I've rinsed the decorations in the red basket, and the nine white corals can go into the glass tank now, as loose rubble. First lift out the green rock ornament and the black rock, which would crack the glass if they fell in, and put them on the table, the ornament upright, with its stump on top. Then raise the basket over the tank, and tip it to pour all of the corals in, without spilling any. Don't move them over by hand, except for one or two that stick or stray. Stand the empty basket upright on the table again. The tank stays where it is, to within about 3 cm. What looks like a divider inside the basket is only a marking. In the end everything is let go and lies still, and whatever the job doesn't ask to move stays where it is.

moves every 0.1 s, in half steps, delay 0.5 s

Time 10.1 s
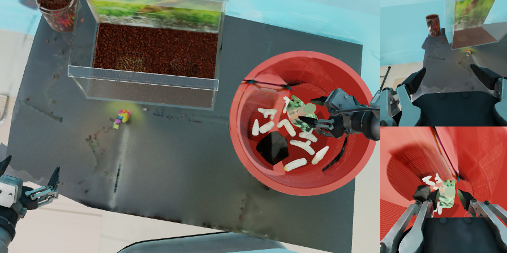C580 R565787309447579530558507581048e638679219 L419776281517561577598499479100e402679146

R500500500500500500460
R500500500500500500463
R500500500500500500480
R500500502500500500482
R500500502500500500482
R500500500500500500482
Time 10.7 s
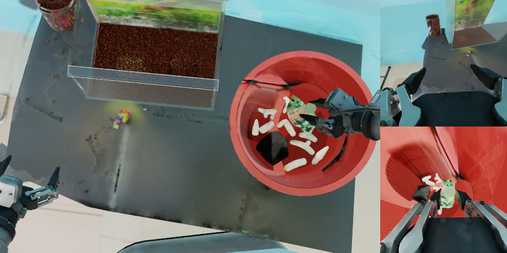C580 R565787309447579530558507581028e638679219 L419776281517561577598499479100e402679146

hold
hold
R494484498500498500490
R491466493500496500490
R481432490502480498490
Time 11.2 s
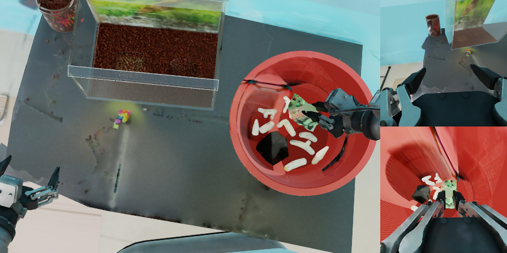C580 R565787309447579530558507581018e638678220 L419776281517561577598499479100e402679146

R475410484502464496490
R469394487504450498490
R467392487506442501490
R461400487510438503490
R455410482510438505490e488536527
R442422475511440507490
R434428472515440507490
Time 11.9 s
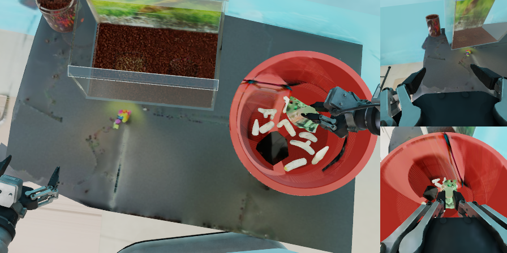C580 R561773305443580519541507591018e641671223 L419776281517561577598499479100e402679146

R421440461518442505490
R411452454518442505490
R397468439516450505490
R387480436514462503490e472532552
R382492424508478497490e472526550
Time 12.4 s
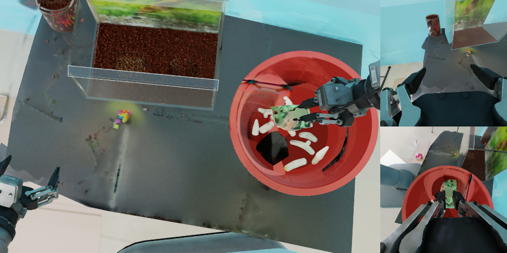C580 R550752299439578490485501599018e639674231 L419776281517561577598499479100e402679146

R382502422505492492490
R386528420505494486490
R394550427506494480490
R417582441506496476490e428548566
R444606455506496474490e431536558
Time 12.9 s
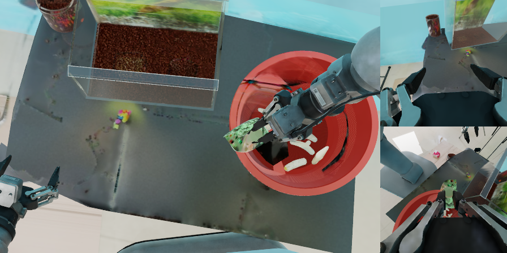C580 R527744286445580476448489584018e631687243 L419776281517561577598499479100e402679146

R478626476504498474490
R489632487502498478490
R500618496501500484490
R503600492499500492490
R504570494
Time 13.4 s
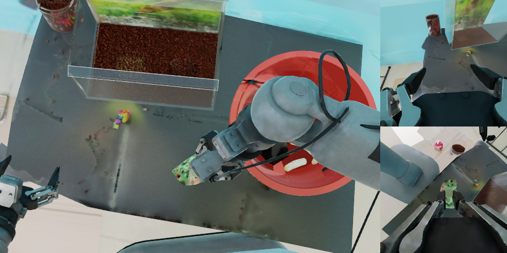C580 R502758271461590481444494583018e616701255 L419776281517561577598499479100e402679146

R502546494
R498520498
R500508498
hold
hold
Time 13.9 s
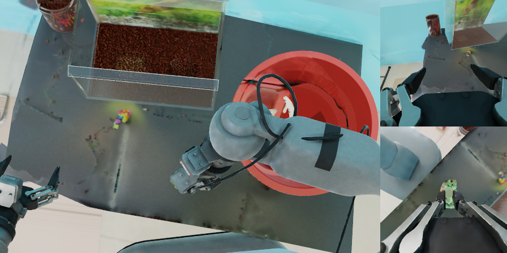C580 R499786269474595483443499582018e605708259 L419776281517561577598499479100e402679146

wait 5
R498498500502500498527
R498498500502500498527
R498498496500500500522
R502498500500500500507
hold
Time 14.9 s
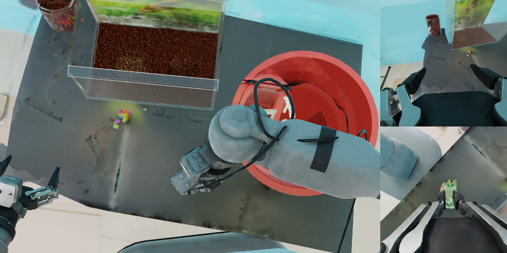C580 R500790268474595482443500582018e604710258 L419776281517561577598499479100e402679146

hold
hold
R508482503500500500534
R512466505500500502533
R525432514499502506523
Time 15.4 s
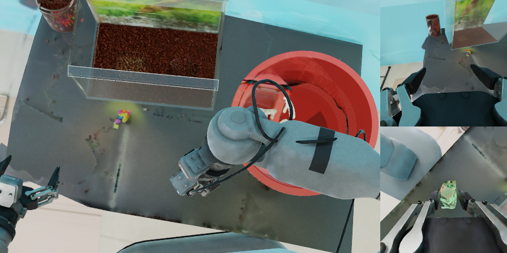C580 R499790268474595483443499582044e604710258 L419776281517561577598499479100e402679146

R537406519501504510506
R542406528500528518500
R544416524494552524500
R553440518488560521500
R550452520488560521500
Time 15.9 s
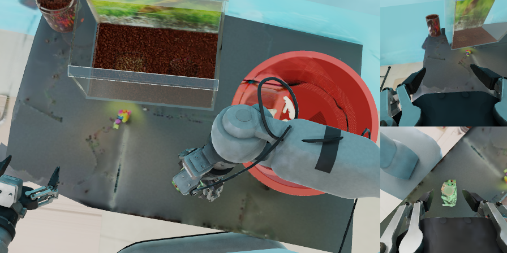C580 R501786268473595482443499582074e608707256 L419776281517561577598499479100e402679146

R554466521484562519500
R560474521483562515500
R564484523483562513500e543426417
R568490524481562512500e536418433
R580504525479560508500
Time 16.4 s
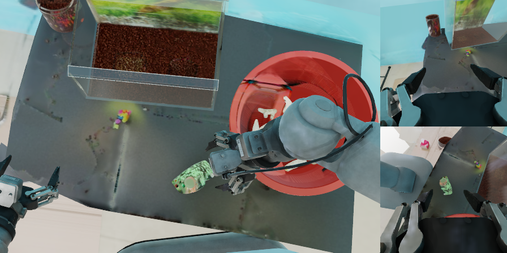C580 R512765275452587492478497597077e627693240 L419776281517561577598499479100e402679146

R590514532480558502500
R600550532487536491500
R604580533494512481500e503486510
R580608527496504478500e489546507
R555624519498502476500
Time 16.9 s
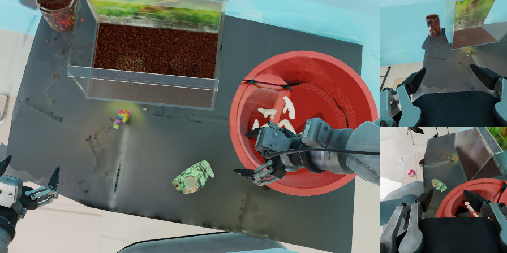C580 R527759282439578511535514593077e640675220 L419776281517561577598499479100e402679146

R520612504497502486500
R508594501499502492500
R504566498
R502544498
R504520502e499506512
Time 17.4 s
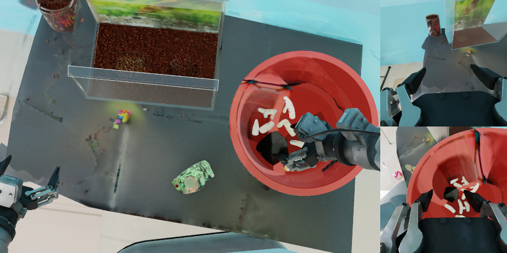C580 R549776289452586517556514582077e641670218 L419776281517561577598499479100e402679146

R502508500e501496512
hold
hold
hold
R504506500498502496500
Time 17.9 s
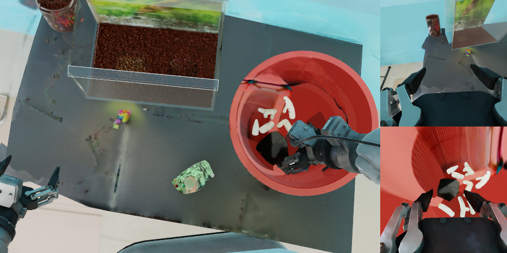C580 R551794289457589517557512581077e636685217 L419776281517561577598499479100e402679146

R506510499498504496500
R500510496498504498500
R499508494
R499510494e503496514
R498514496e503496516
R504516498498500498500
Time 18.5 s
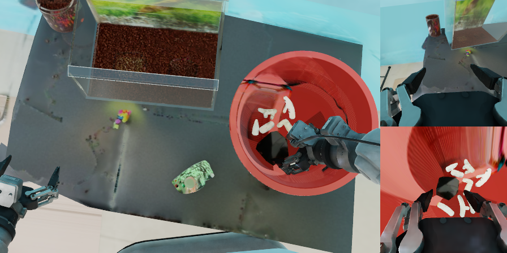C580 R552795289459590517558511581077e636684218 L419776281517561577598499479100e402679146

R502514500
R498514500
R498514500500502500500
R496514500e499500514
R498514498e501498516
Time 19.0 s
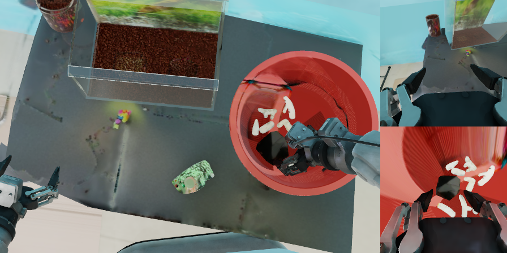C580 R552798289460590517559511580077e636685219 L419776281517561577598499479100e402679146

R502508498
R502504500
hold
hold
hold
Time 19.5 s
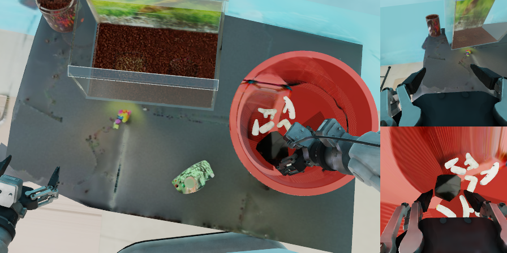C580 R552801289460590517560512579077e635686221 L419776281517561577598499479100e402679146

hold
R500500500498500500460
R500500500498500500460
R498500500500500500460
R498500498500500500460
R498500498500500500460e503492510
R496500498500500500460e503492510
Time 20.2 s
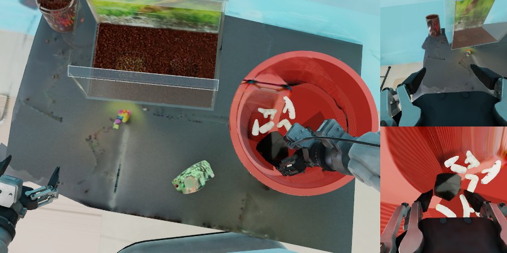C580 R552802289461590517560512579072e635686221 L419776281517561577598499479100e402679146

hold
hold
hold
hold
R508488505
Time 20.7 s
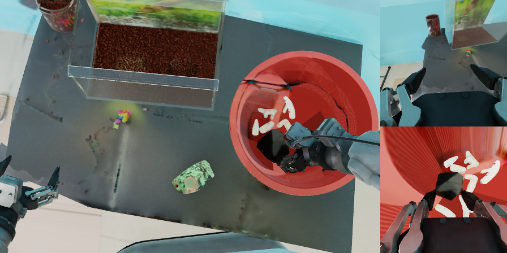C580 R552802289461590517561512579062e635685222 L419776281517561577598499479100e402679146

R517478513500498500490
R513438517502482504490
R501404516501470508490
R491386517503458510490
R481382508505448514490
R469390505506446519490
R460400503506446519490
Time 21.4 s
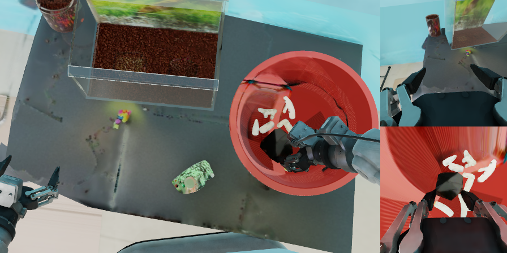C580 R554799289460591514558513580062e637682224 L419776281517561577598499479100e402679146

R440416499508446519490
R424428502510446519490
R402448492510446519490
R392464493513448517490
R379480486511456511490
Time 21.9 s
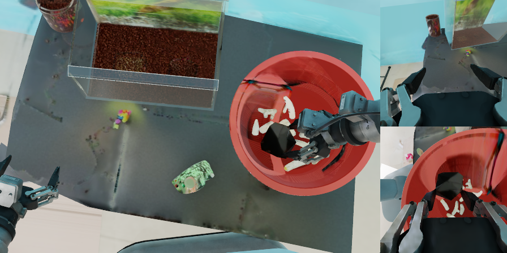C580 R550772289447585495517516597062e640671231 L419776281517561577598499479100e402679146

R373490485509464507490
R365500481506480501490
R365510481502494494490
R371532477503496488490
R379552480503498484490
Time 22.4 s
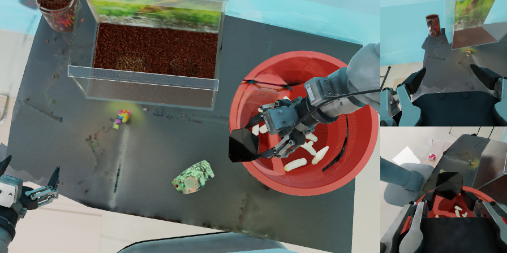C580 R528759286443578475468507594062e631686243 L419776281517561577598499479100e402679146

R401582484502498480490
R419602487502498478490e399534550
R440616493502500480490e411530533
R456620496503500482490
R470608497501500486490
